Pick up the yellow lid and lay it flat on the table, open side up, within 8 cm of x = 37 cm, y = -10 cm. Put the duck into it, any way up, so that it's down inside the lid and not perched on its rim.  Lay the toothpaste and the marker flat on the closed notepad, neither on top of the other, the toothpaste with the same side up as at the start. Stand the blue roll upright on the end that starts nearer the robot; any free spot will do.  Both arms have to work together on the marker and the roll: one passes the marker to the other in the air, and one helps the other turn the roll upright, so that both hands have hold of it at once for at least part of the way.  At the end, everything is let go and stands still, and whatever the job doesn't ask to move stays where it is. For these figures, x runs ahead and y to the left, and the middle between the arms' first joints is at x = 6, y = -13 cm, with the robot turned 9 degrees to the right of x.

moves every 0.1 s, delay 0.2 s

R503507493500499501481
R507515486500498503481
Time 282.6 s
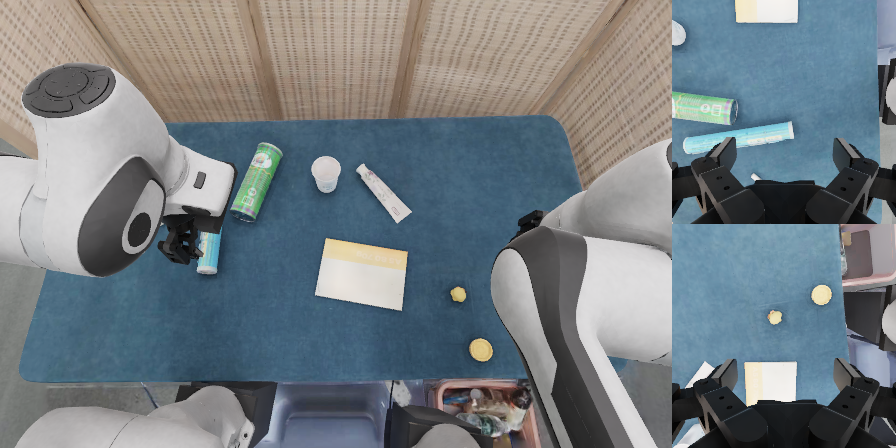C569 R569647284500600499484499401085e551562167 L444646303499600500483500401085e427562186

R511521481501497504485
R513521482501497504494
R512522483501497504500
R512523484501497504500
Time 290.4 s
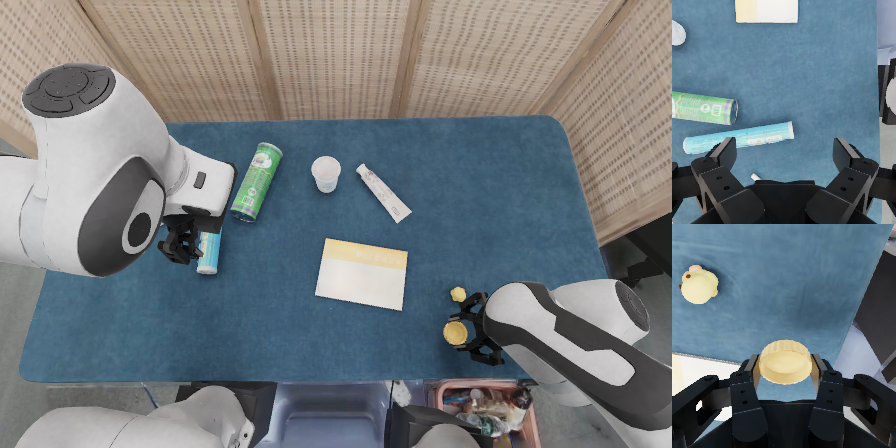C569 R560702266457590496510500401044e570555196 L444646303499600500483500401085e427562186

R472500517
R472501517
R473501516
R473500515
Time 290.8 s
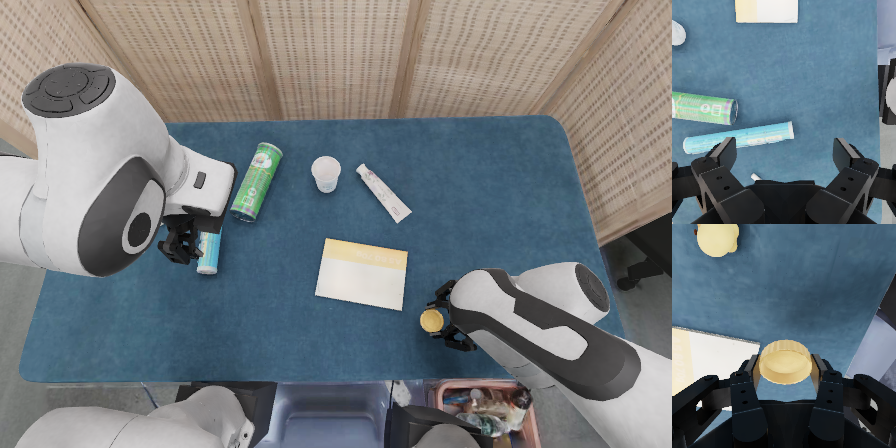C569 R548702273458590496510500401044e569554202 L444646303499600500483500401085e427562186

R472500514
R471500513
R471501513
R471501511
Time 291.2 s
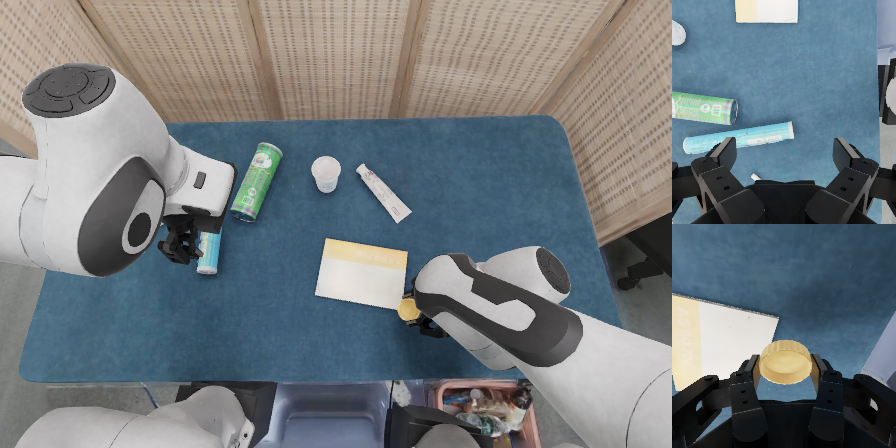C569 R536702278457590496510500401044e565554209 L444646303499600500483500401085e427562186

R471501510
R470501507
R469500506
R469500504
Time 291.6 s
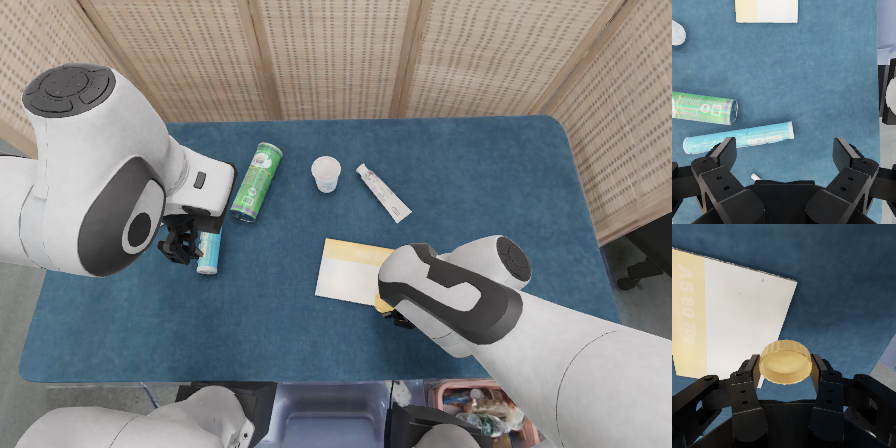C569 R523702282458590496510500401044e558554215 L444646303499600500483500401085e427562186

R469501503
R470502500
R469502498
R469502497
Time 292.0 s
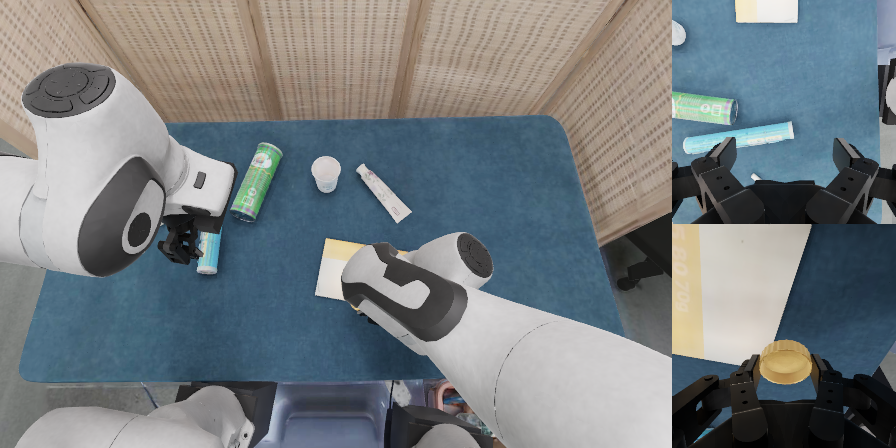C569 R510702283458590496510500401044e552555218 L444646303499600500483500401085e427562186

R470502496
R471504495
R470505494
R471509493
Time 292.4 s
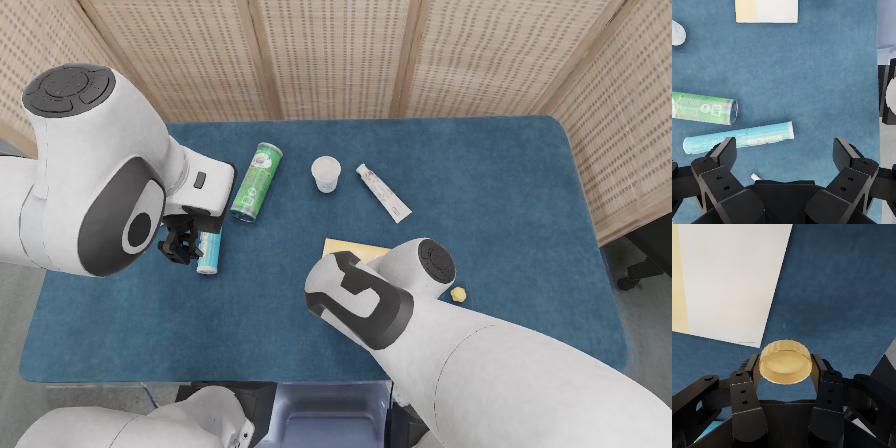C569 R497703281458590496510500401044e546556220 L444646303499600500483500401085e427562186

R472512493
R482517493
R491519493
R498518495
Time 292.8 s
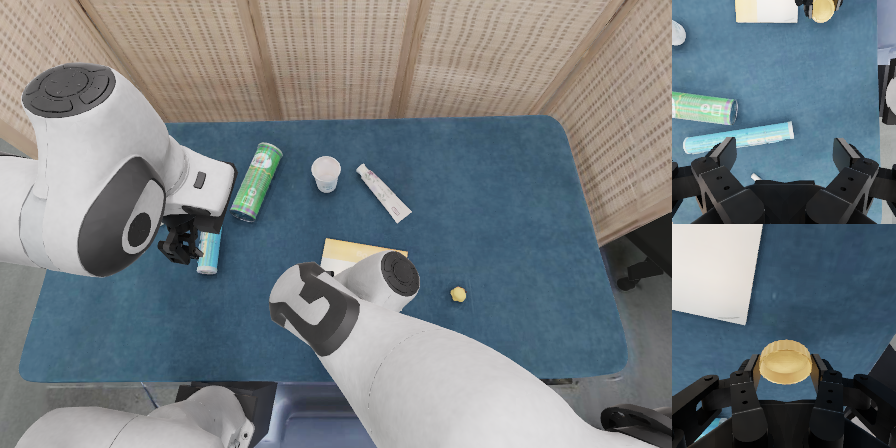C569 R485707277458591495510500401044e537558222 L444646303499600500483500401085e427562186

R498514498
R498511500
R499510500
R499508500
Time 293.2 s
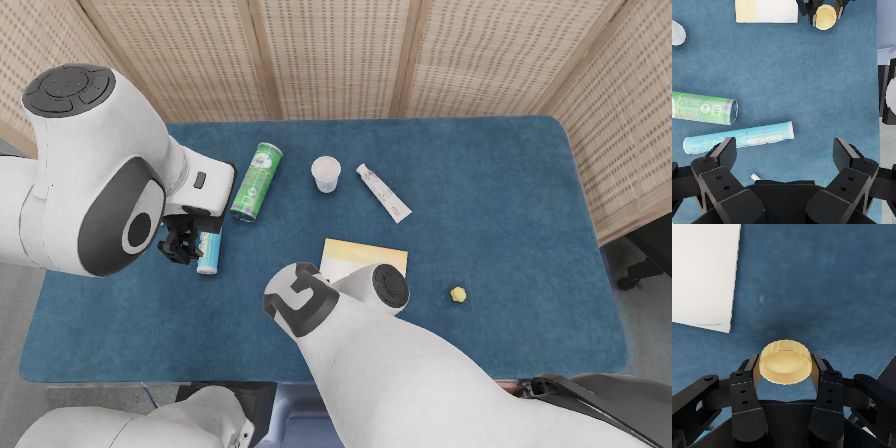C569 R483714274458591496510500401044e530561226 L444646303499600500483500401085e427562186

R499507500
R500506500
R500506501
R499506502
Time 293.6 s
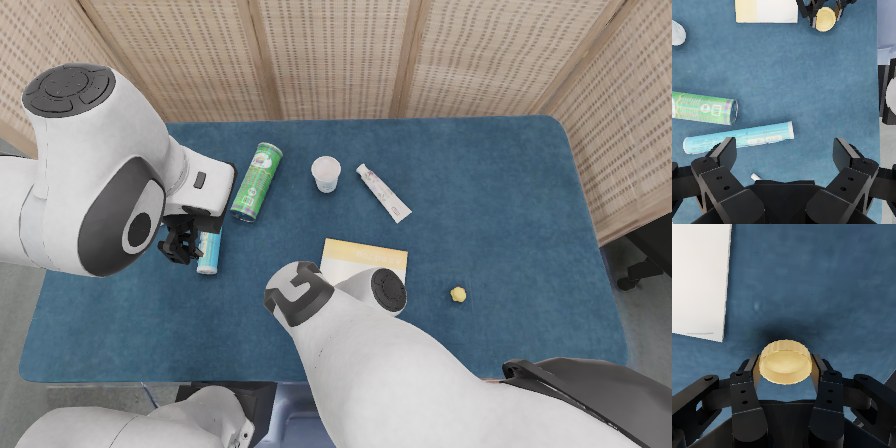C569 R483717273458591496510500401044e527563228 L444646303499600500483500401085e427562186

R500506501
R500503501
Re504500504
hold
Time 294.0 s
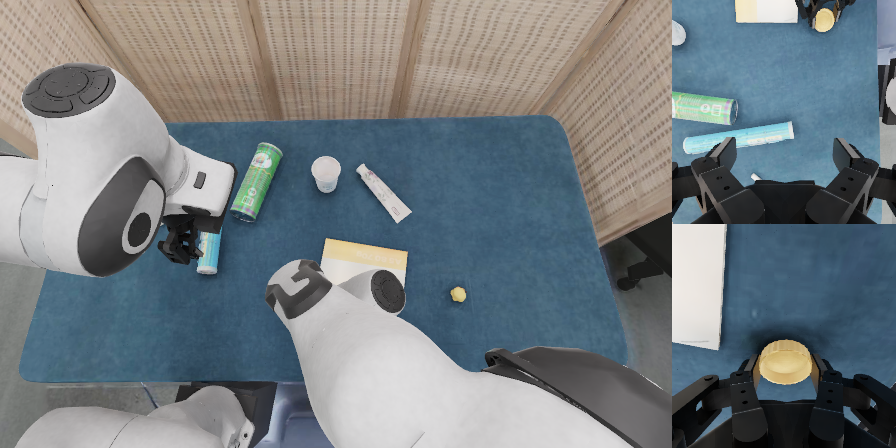C569 R483720273458591496510500401044e525564229 L444646303499600500483500401085e427562186

R501499502
hold
hold
hold
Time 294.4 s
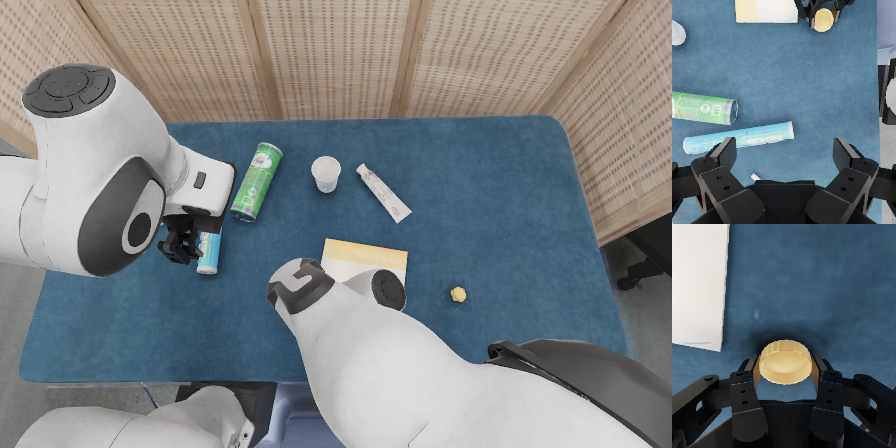C569 R483720274458591496510500401044e526564230 L444646303499600500483500401085e427562186

hold
hold
hold
hold
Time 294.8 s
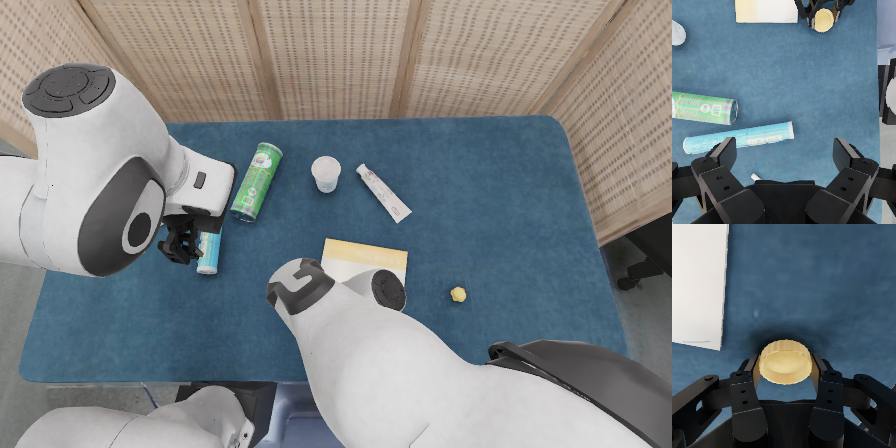C569 R483720274458591496510500400044e526564230 L444646303499600500483500401085e427562186

R500500500500500500514
R500499500500500500514
R500499500500500500514
R500499500500500500508
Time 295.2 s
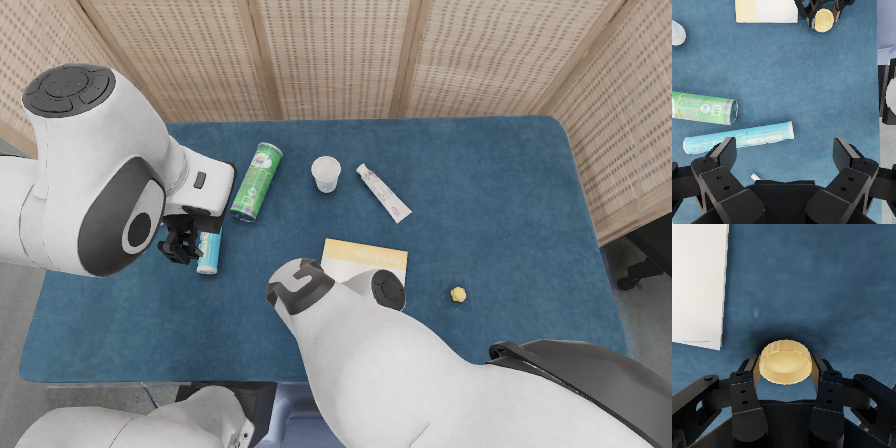C569 R483720274458591496510500401047e526564230 L444646303499600500483500401085e427562186

R500487500499500499500
R500475500
R501459500500500497500
R504455498501500495500
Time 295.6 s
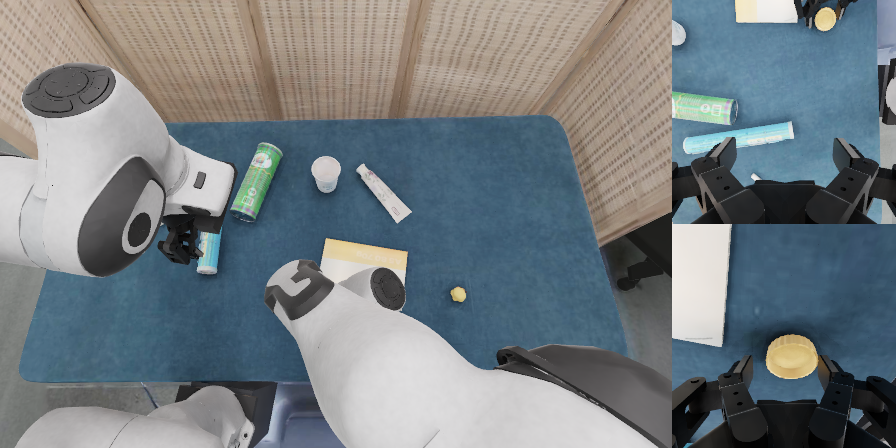C569 R483717274458591496510500401058e529562228 L444646303499600500483500401085e427562186

R514465499500500494500
R523477501500500495500
R533490505499500495500
R531491505500500496500
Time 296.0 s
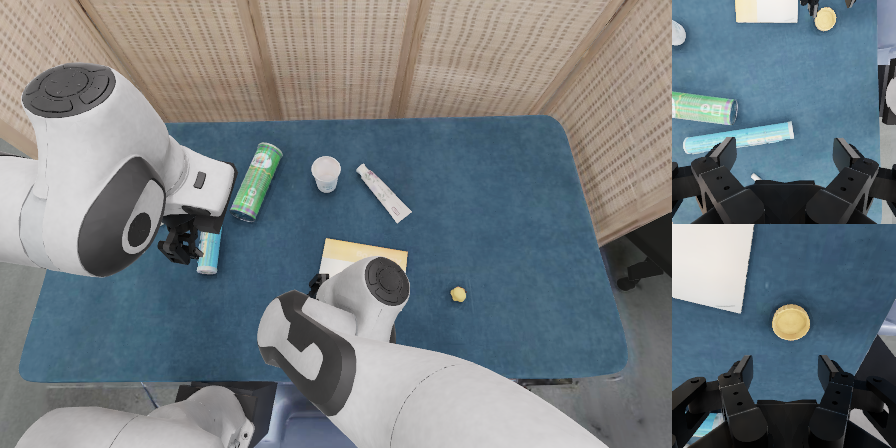C569 R486700274464593497510501401058e545555216 L444646303499600500483500401085e427562186

R531494504500500496500
R532496503500500496500
R532498504499500496500
R532498505500500497500
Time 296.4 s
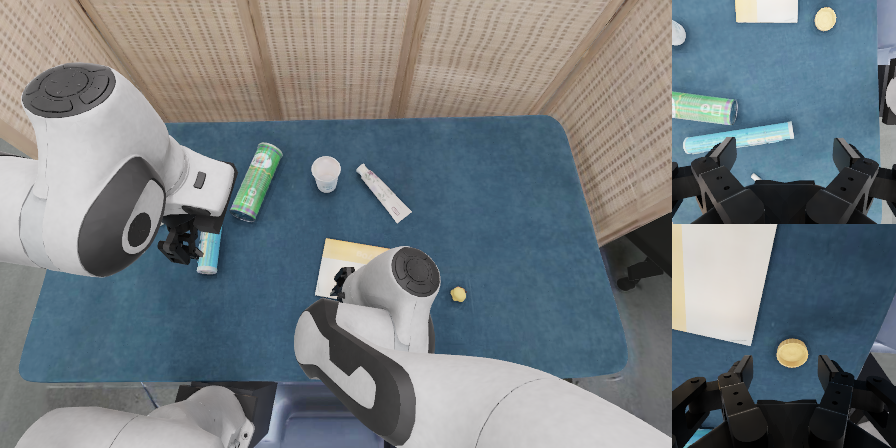C569 R498697277469595498510501400058e553554211 L444646303499600500483500401085e427562186

R532499504500500497500
R532499504500499496500
R532500504499499496500
R532500505500500497500
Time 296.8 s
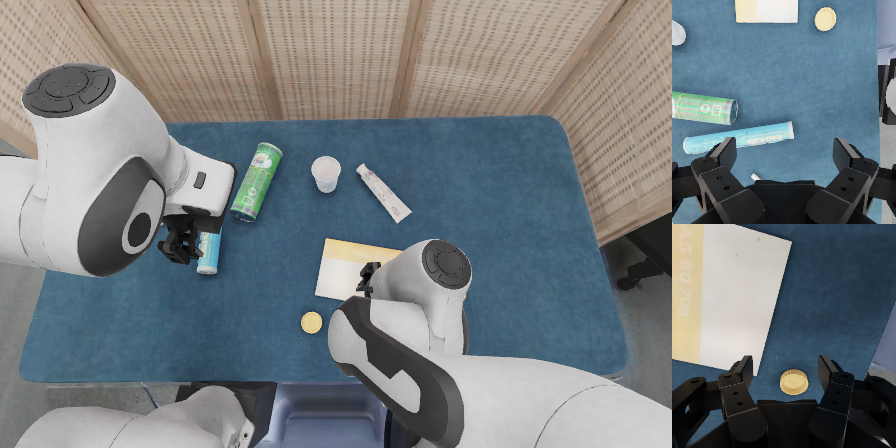C569 R514697279475597498510501401058e558554207 L444646303499600500483500401085e427562186

R532500504500500497500
R532500504500500497500
R532500504500500497500
R532500505500500497500
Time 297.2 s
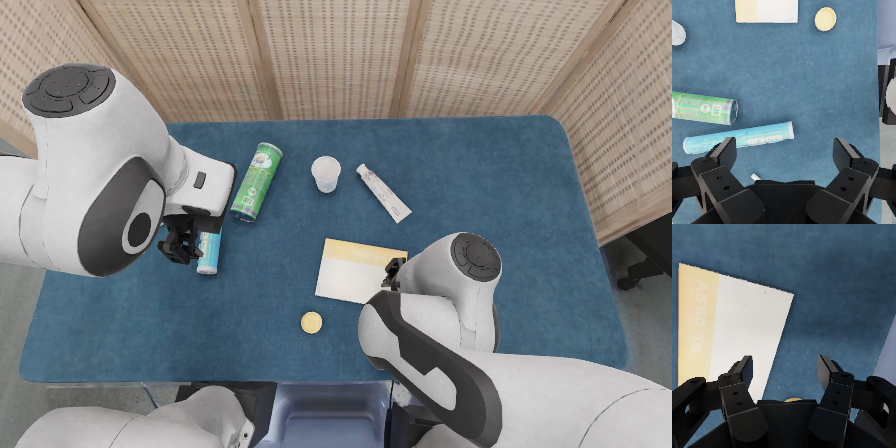C569 R527697282480598498510500401058e560554205 L444646303499600500483500401085e427562186

R532500504500500496500
R532499505500500496500
R532500505500500497500
R532501505500499497500
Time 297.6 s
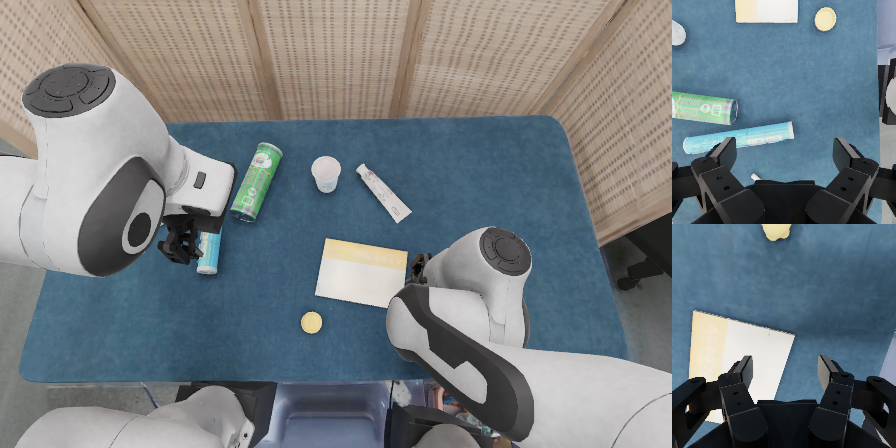C569 R541697284485599499510500400058e561554203 L444646303499600500483500401085e427562186

R532503505500499497500
R532505505499500496500
R532507506500500496500
R530508506500500496500
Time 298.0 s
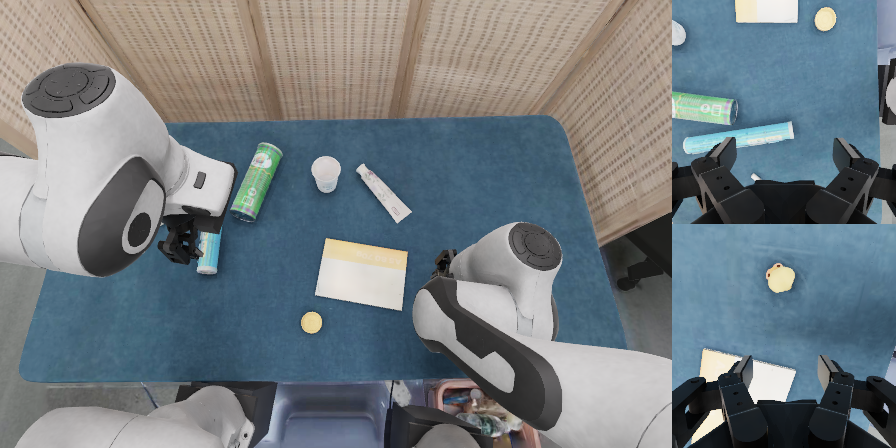C569 R554698286490600499510500401058e561554204 L444646303499600500483500401085e427562186

R518505503
R513507503500500498500
R512509503500499497500
R516512502500500497500
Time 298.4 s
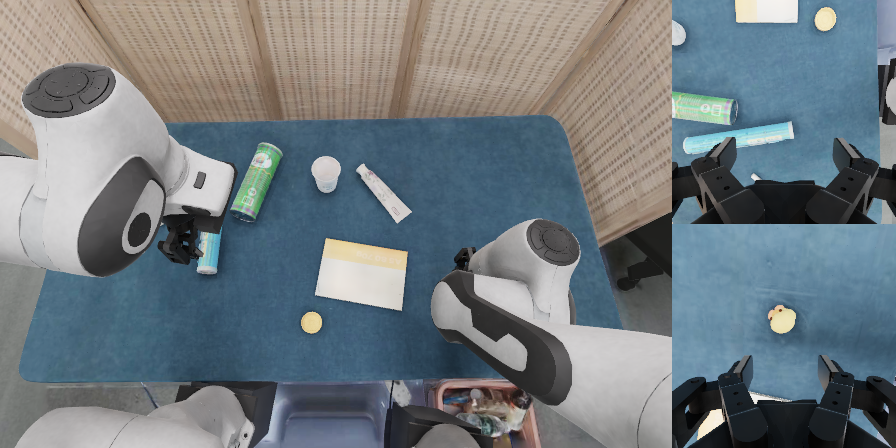C569 R564700288495600500510500400058e561554209 L444646303499600500483500401085e427562186

R513508503
R506503502
R503505501500500499500
R502508501
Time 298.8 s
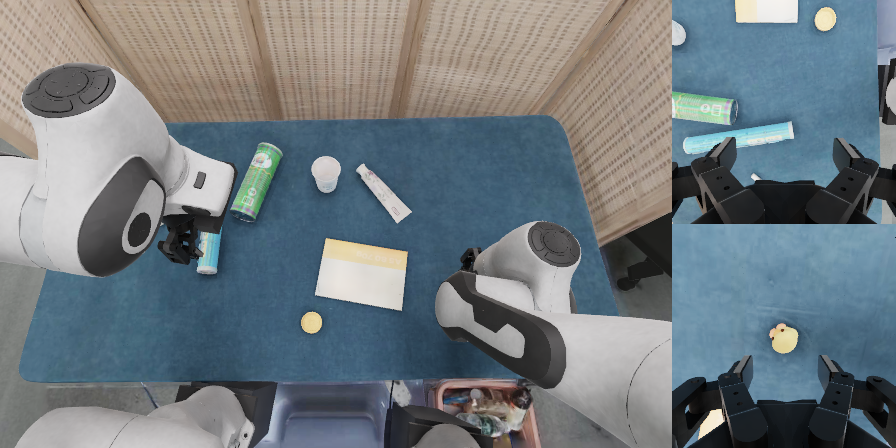C569 R569703289497600500510500401058e561554214 L444646303499600500483500401085e427562186

R502509501
R502508501500500499500
R501507502
R501508501
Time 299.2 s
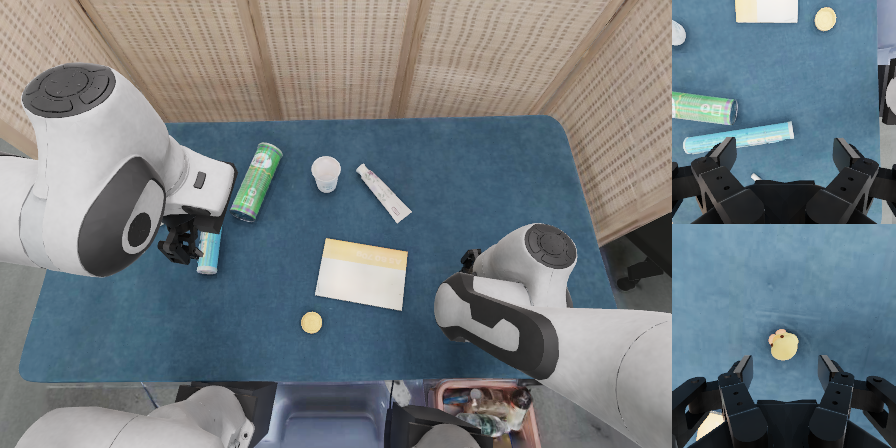C569 R570706289499600500510500400058e560555218 L444646303499600500483500401085e427562186

R501505501
hold
hold
hold
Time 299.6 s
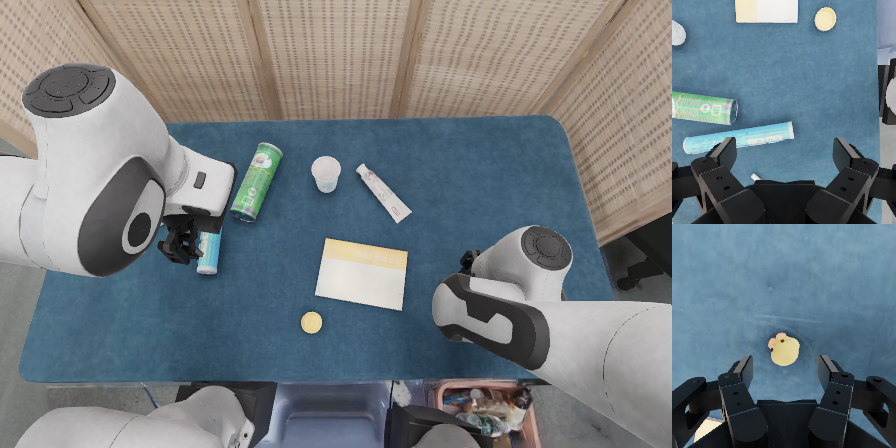C569 R571708289499600500510500401058e560555221 L444646303499600500483500401085e427562186

hold
R500507501
R501513501
R501516501
R501511501
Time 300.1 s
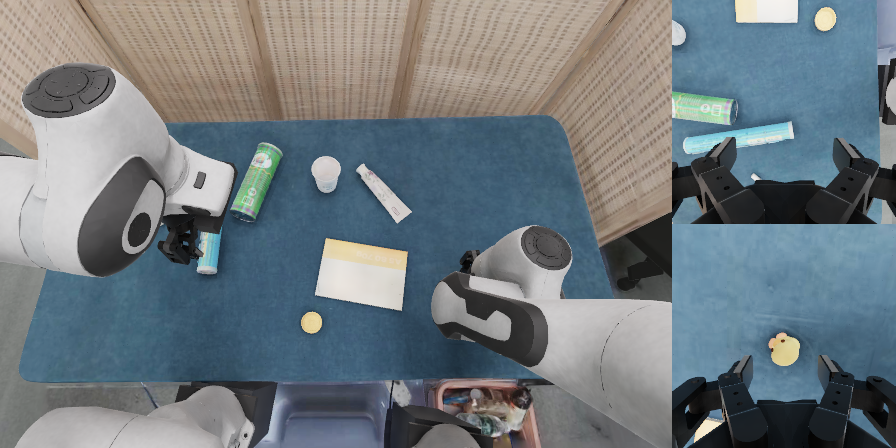C569 R571709289499600500510500401058e560556222 L444646303499600500483500401085e427562186

R500507502
R500507501
R500509501
R500508501
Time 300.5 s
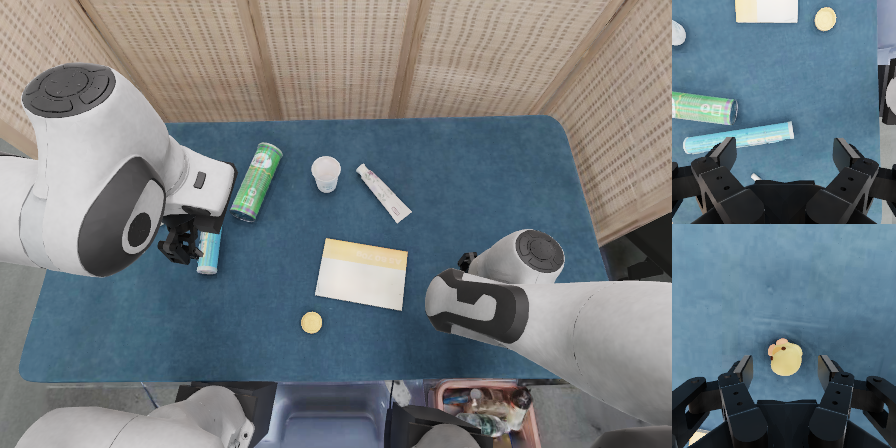C569 R571714289499600500510500401058e558557229 L444646303499600500483500401085e427562186

R501507501
R501506500
R500504500
hold
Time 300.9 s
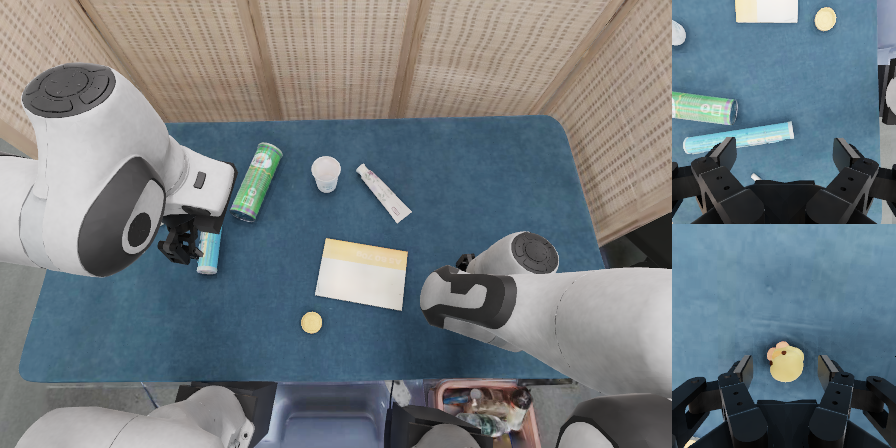C569 R571717289499600500510500401058e557559233 L444646303499600500483500401085e427562186

hold
hold
hold
hold
hold
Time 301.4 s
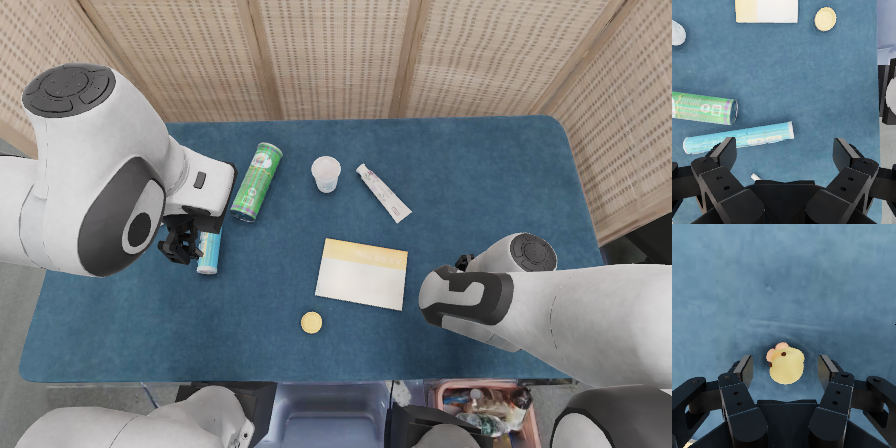C569 R571717289499600500510500401058e557559234 L444646303499600500483500401085e427562186

R501500500500500499460
R501500500500500499460
R500500500500500499460
R500499500500500500460
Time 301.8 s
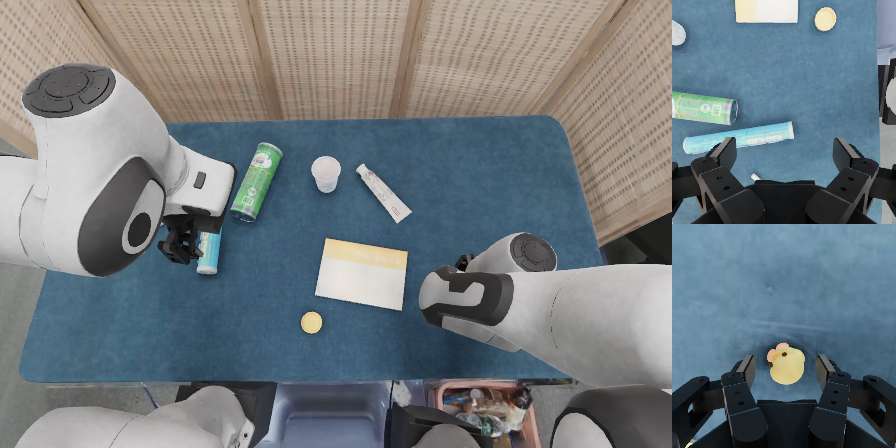C569 R571717289500600500510500401050e557559234 L444646303499600500483500401085e427562186

R500499500500500500463
R500499500500500500472
R500499500500500500478
R500499500500500500478
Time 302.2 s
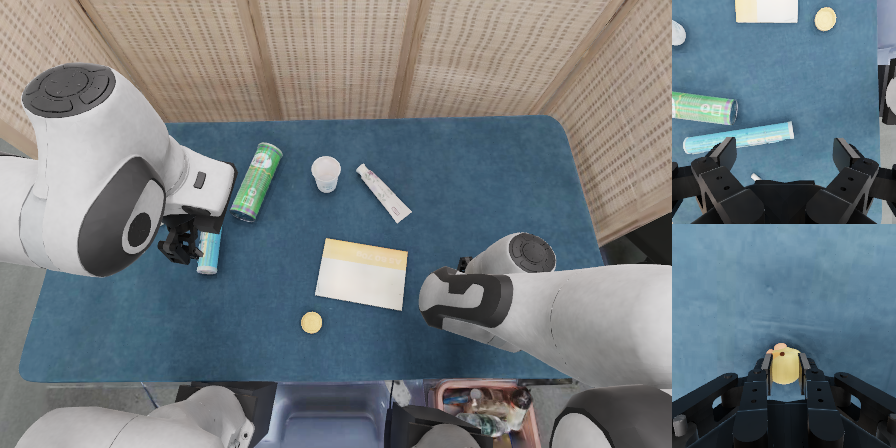C569 R571717289500600500510500401022e557559234 L444646303499600500483500401085e427562186

R500489500500500500478
R500480500
R499477499
R500481498
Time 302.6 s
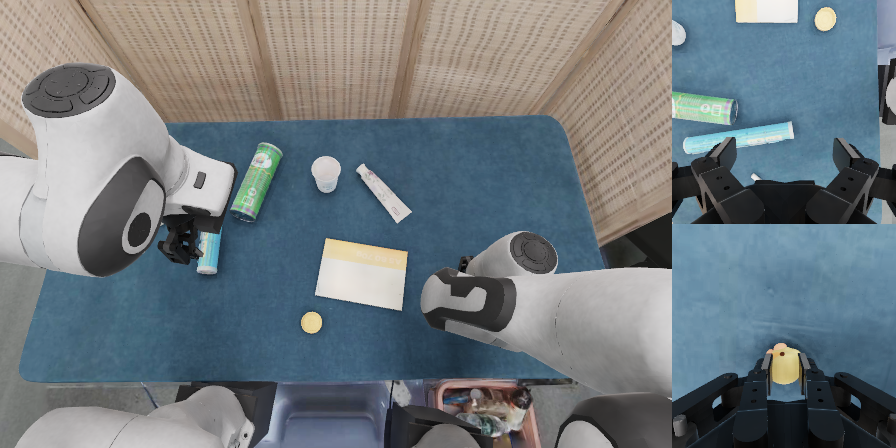C569 R571715290500600500510500401022e558558231 L444646303499600500483500401085e427562186

R500492499
R499498500
hold
hold
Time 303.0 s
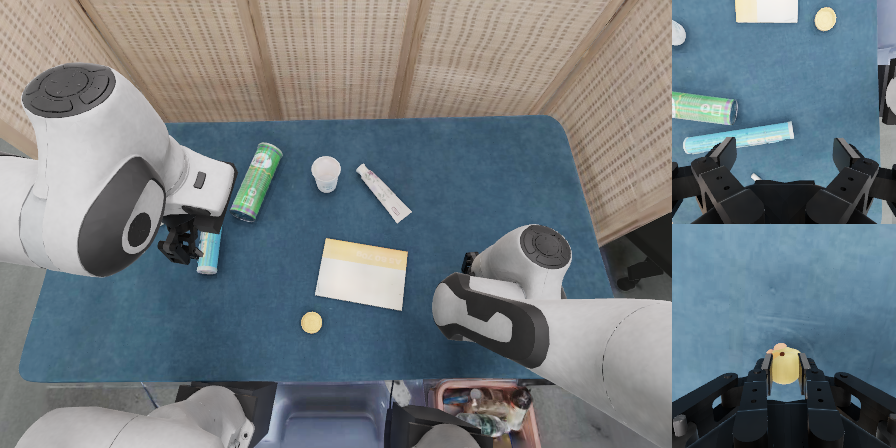C569 R571708289500600500510500401022e560556221 L444646303499600500483500401085e427562186

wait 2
R496490500
R493480499
R482477496
R476482493
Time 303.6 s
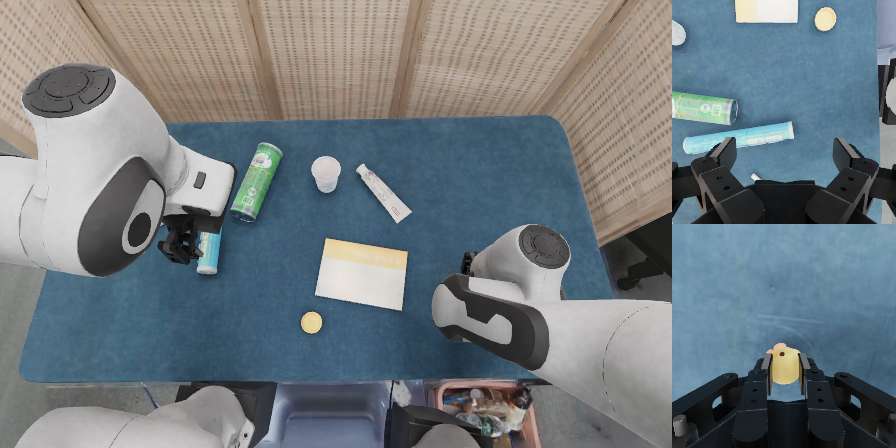C569 R570707289500600500510500401022e560555220 L444646303499600500483500401085e427562186

R470491492
R470493494
R470494494
R470496493
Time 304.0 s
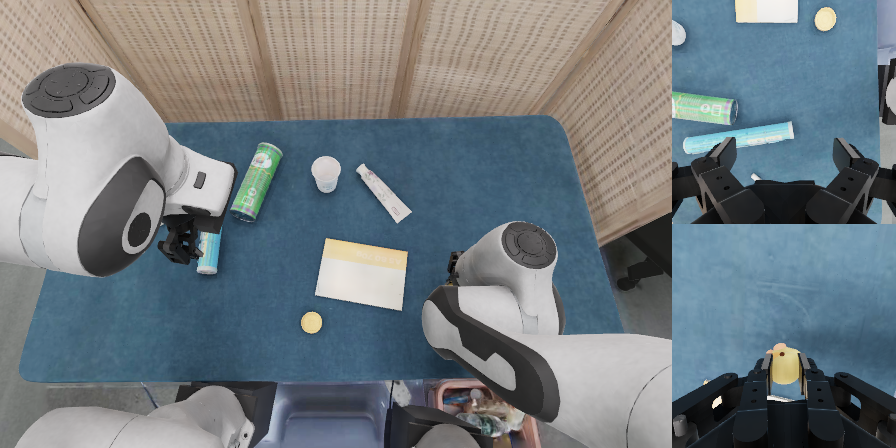C569 R560700287500600500510500401022e561554209 L444646303499600500483500401085e427562186

R469497493
R469498493
R469498494
R469499494
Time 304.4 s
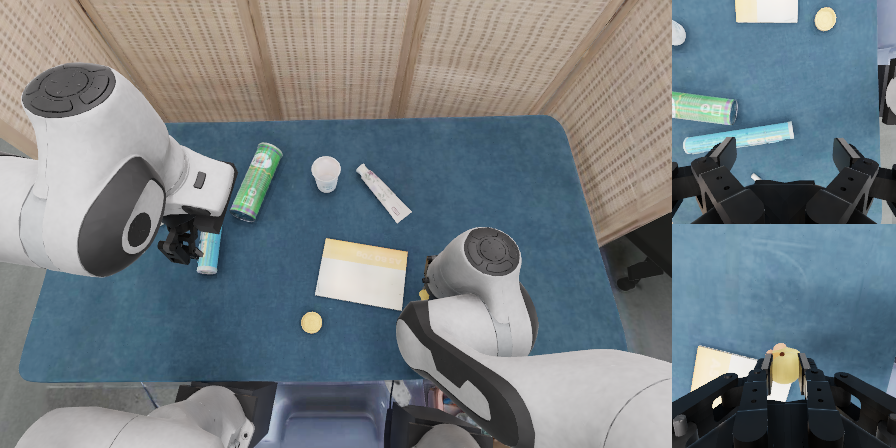C569 R547699285500600500510500401022e559553205 L444646303499600500483500401085e427562186

R469499494
R469499494
R470499494
R470500494
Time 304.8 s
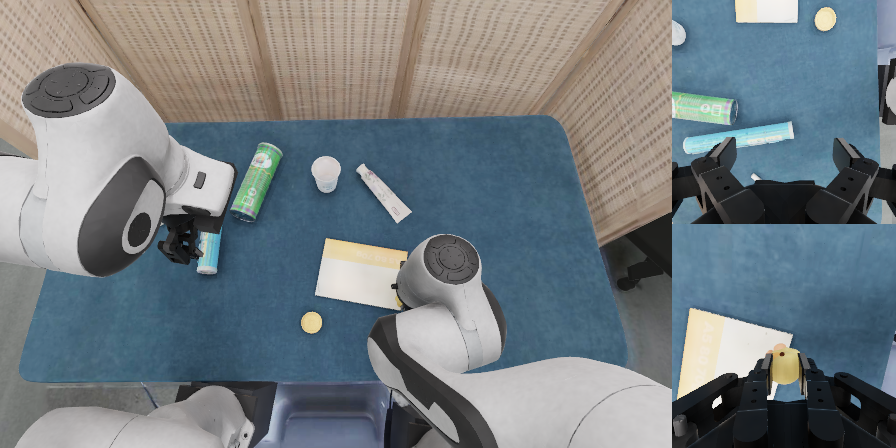C569 R533699282500600500510500401022e557553205 L444646303499600500483500401085e427562186

R470500495
R469500495
R469500495
R469500494
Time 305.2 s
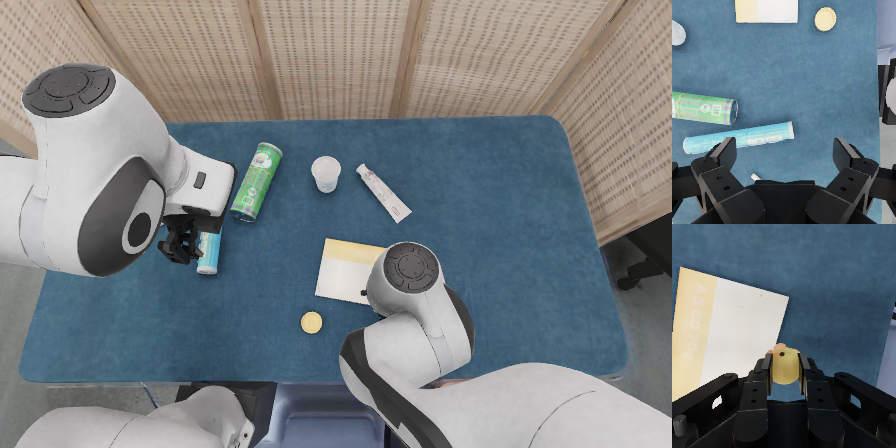C569 R520699279500600500510500401022e554553206 L444646303499600500483500401085e427562186

R469501495
R469501495
R470501495
R470501495
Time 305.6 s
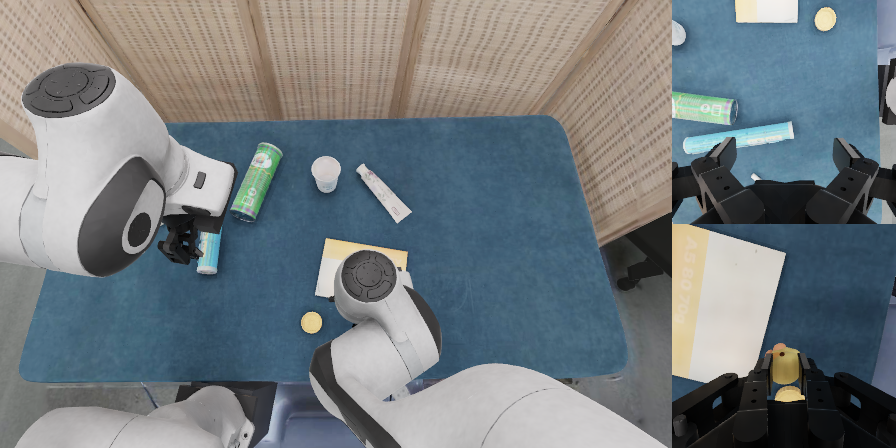C569 R507699277500600500510500401022e551554208 L444646303499600500483500401085e427562186

R470503495
R469504495
R470507496
R471509496
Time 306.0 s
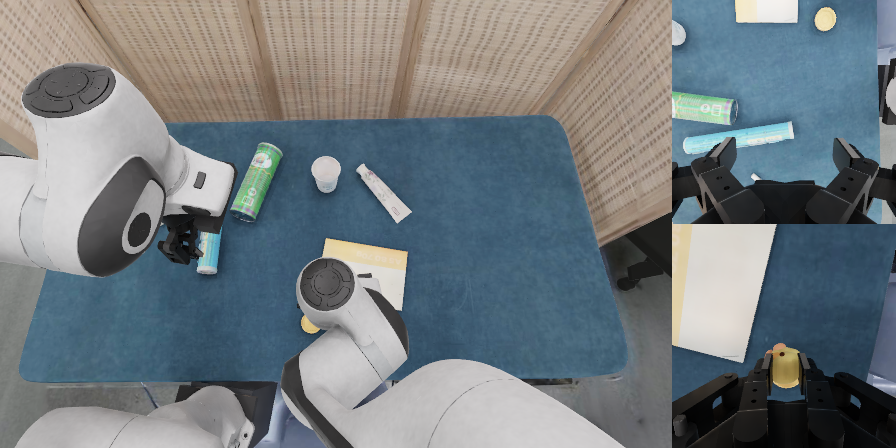C569 R494700274500600500510500401022e546555213 L444646303499600500483500401085e427562186

R482518498
R492522500
R500520502
R500514502
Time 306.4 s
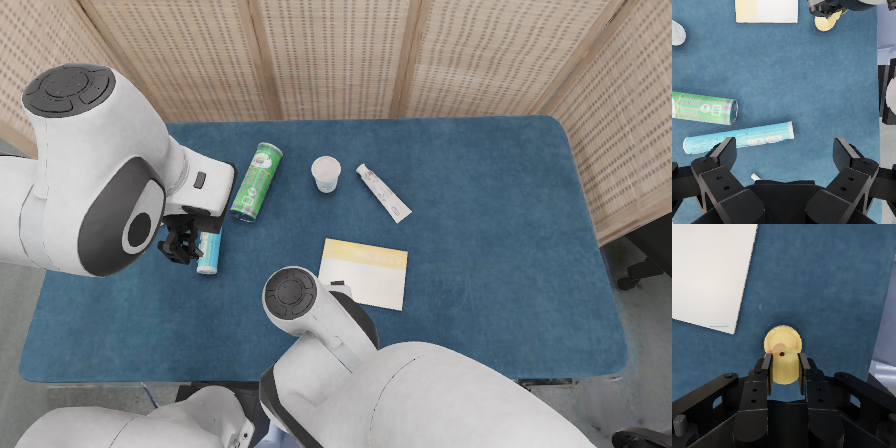C569 R484705272500600500510500401022e540557220 L444646303499600500483500401085e427562186

R500510502
R500510501
R500509501
R500507501
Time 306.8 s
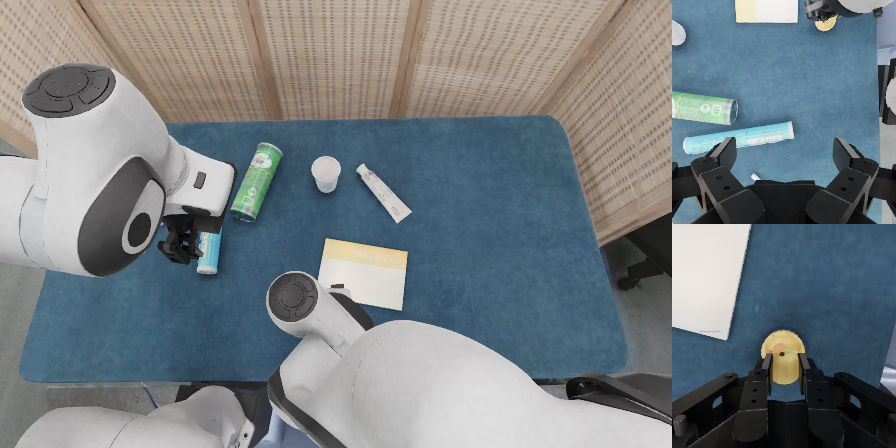C569 R484712272500600500510500401022e536559226 L444646303499600500483500401085e427562186

R500506502
R500506502
R500507501
R500505501
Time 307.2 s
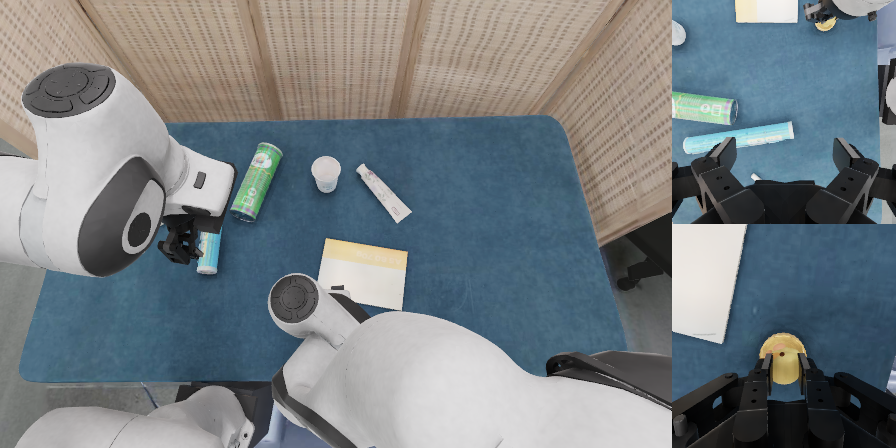C569 R484715272500600500510500401022e534561229 L444646303499600500483500401085e427562186

R500502501
hold
hold
hold
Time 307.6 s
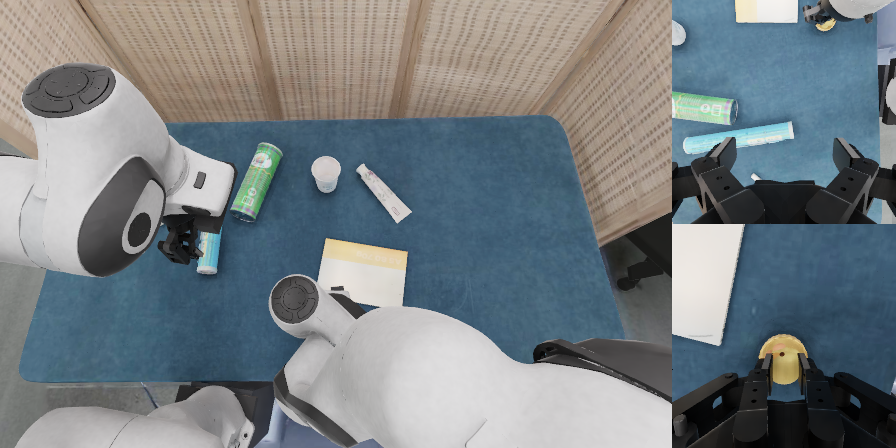C569 R484717272500600500510500401021e533562230 L444646303499600500483500401085e427562186

R501499501500500500540
R500499500500500500540
R500499500500500500539
R501499500500500500531
R500499500500500500523
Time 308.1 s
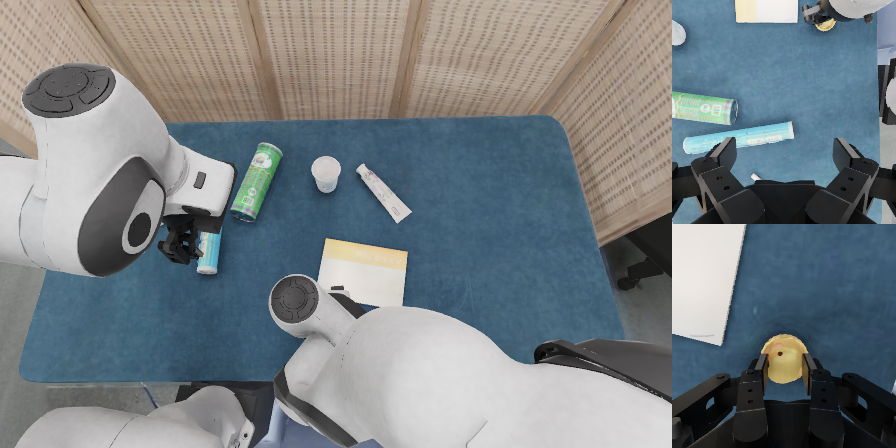C569 R484716272500600500510500401035e533561230 L444646303499600500483500401085e427562186

R500499500500500500514
R500487500500500500506
R500475500
R501460500500504500500
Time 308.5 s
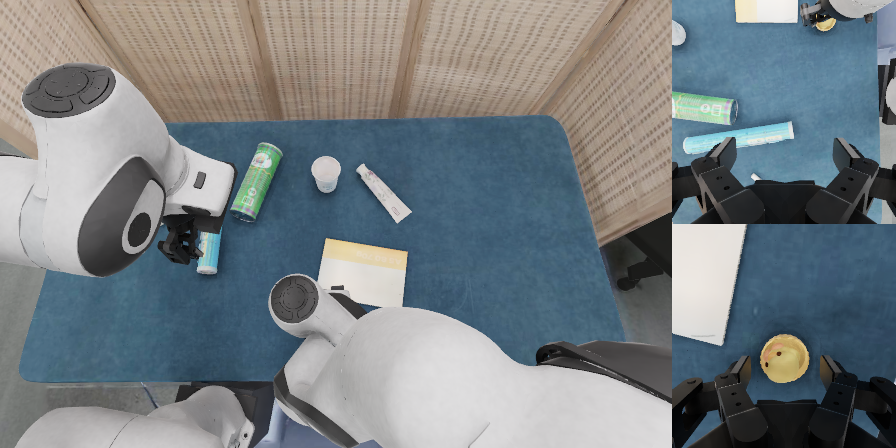C569 R484716272500600500510500401062e534561229 L444646303499600500483500401085e427562186

R502457500499509500500
R507468510499510500500
R511480520500509500500
R514493528500508499500
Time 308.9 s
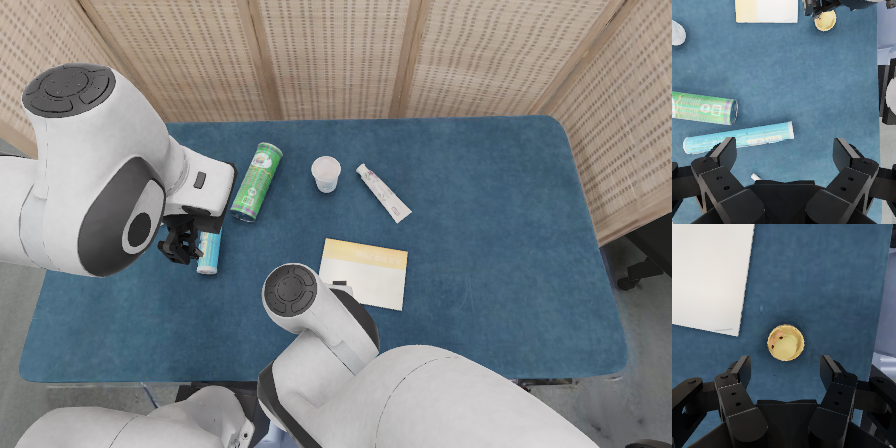C569 R484700273500600500501500400062e542556217 L444646303499600500483500401085e427562186

R513495529500508499500
R512496529500508500500
R514497529500507500500
R515499529500507499500
